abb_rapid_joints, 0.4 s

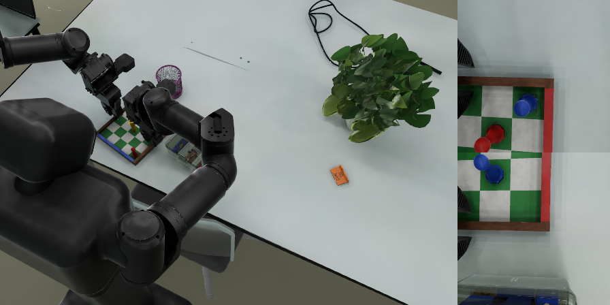R joints 103 -170 -83 -83 -164 4 -77, 409 68 35, 0 0 -100, -20 -98 0, 23. L joints -86 46 -101 -81 143 61 54, 443 244 32, 0 1 -100, -20 -98 -1, 23. Camera -166 -492 1236, 46 23 -86, 44 -90 0
T_ROB_R: MoveAbsJ [102.6,-169.9,-83.2,-82.7,-164.1,3.7,-76.8], vmax, fine, tool0;
T_ROB_R: g_MoveTo 23.5;
T_ROB_L: MoveAbsJ [-86.1,46.5,-100.7,-81.1,142.6,61.2,53.6], vmax, fine, tool0;
T_ROB_L: g_MoveTo 23.0;

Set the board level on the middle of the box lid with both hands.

T_ROB_R: MoveAbsJ [103.3,-170.2,-82.6,-81.8,-163.5,4.2,-76.0], vmax, fine, tool0;
T_ROB_R: g_MoveTo 24.0;
T_ROB_L: MoveAbsJ [-85.4,46.3,-100.5,-80.8,141.5,60.8,52.6], vmax, fine, tool0;
T_ROB_L: g_MoveTo 24.0;
